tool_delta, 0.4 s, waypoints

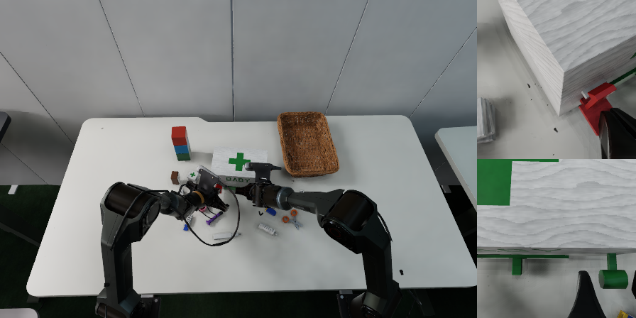R 85 901 461, 4 87 50, 100 0 -8, 37. L -66 922 469, 41 71 57, 81 0 -58, 0. Camera 963, 1 84 55, 100 -1 0

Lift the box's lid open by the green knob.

R501501506500500501499 L484499506501496500500
